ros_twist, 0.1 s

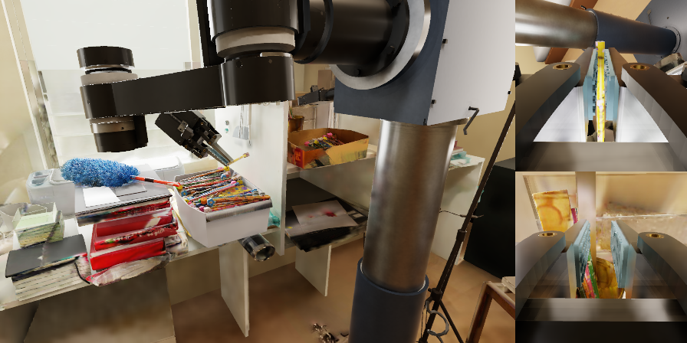R 653 -284 384, 95 -20 -22, -21 -98 -1, 17. L 340 256 300, -67 -46 -59, 37 48 -79, 5. Camera -302 599 517, 78 -54 -33, -57 -82 0

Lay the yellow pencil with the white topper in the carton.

right_twist: {linear: {x: -0.051, y: 0.079, z: -0.039}, angular: {x: 0.30, y: 0.30, z: 0.05}}
right_gripper: {position: 0.016}
left_twist: {linear: {x: 0.000, y: 0.000, z: 0.000}, angular: {x: 0.00, y: 0.00, z: 0.00}}
left_gripper: {position: 0.002}
